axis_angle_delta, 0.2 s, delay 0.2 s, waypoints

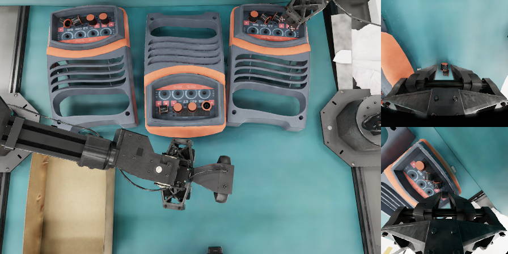R 273 -286 91, 11 11 -99, 73 -68 1, 18. L -114 -2 18, -1 -13 -99, -99 14 0, 34. Camera -128 -12 675, 20 -2 -98, -2 -100 1

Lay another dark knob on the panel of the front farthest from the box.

right rotation: -0.65 -0.29 0.70 0.6; gripper: 3.1
left position: 0.0 0.1 -0.1; rotation: 0.58 0.03 -0.81 0.5; gripper: 0.7
